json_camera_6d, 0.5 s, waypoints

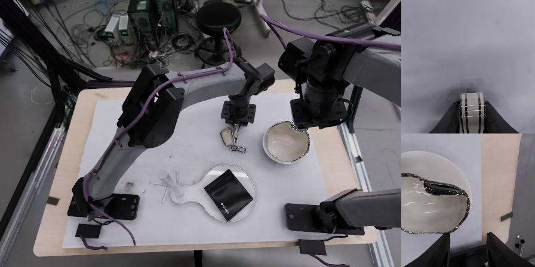R 290 -20 500, 36 43 83, 93 -12 -34, 32. L 128 -30 677, 11 47 87, 96 17 -22, 18. Camera 616, -3 -43 -90
{"right": {"position": [0.290, -0.020, 0.500], "rotation": [0.044, -0.896, 0.441, 0.933, -0.121, -0.339], "gripper": 0.032}, "left": {"position": [0.128, -0.030, 0.677], "rotation": [0.253, -0.865, 0.434, 0.961, 0.171, -0.218], "gripper": 0.018}}

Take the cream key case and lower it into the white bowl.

{"right": {"position": [0.290, -0.020, 0.500], "rotation": [0.044, -0.896, 0.442, 0.933, -0.121, -0.339], "gripper": 0.032}, "left": {"position": [0.132, -0.029, 0.681], "rotation": [0.258, -0.863, 0.434, 0.957, 0.169, -0.234], "gripper": 0.000}}
